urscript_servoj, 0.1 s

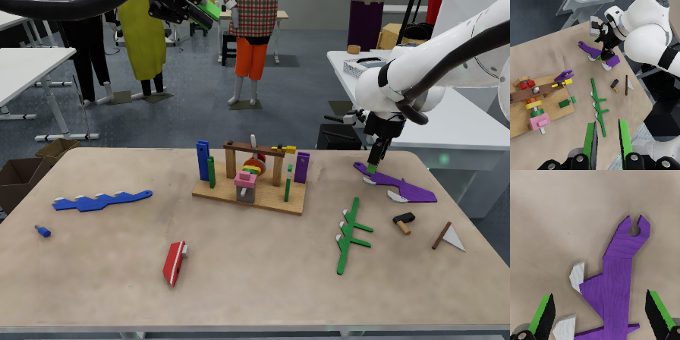R joints 30 20 -31 -109 11 126 -57, 616 -386 52, 0 -1 -100, 80 -60 1, 87. L joints -3 -16 -14 -107 -54 114 22, 492 75 466, 19 -79 -59, -46 -60 65, 24. Camera -75 5 557, 79 -3 -61, -2 -100 2
servoj([0.5310, 0.3489, -0.5361, -1.9058, 0.1969, 2.1959, -0.9870]) # right
rq_move(0) # right
servoj([-0.0460, -0.2859, -0.2473, -1.8757, -0.9456, 1.9903, 0.3836]) # left
rq_move(185) # left

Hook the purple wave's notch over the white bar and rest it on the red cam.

servoj([0.5274, 0.3551, -0.5331, -1.8998, 0.2043, 2.1973, -0.9897]) # right
servoj([-0.0458, -0.2830, -0.2471, -1.8740, -0.9506, 1.9905, 0.3842]) # left
rq_move(187) # left
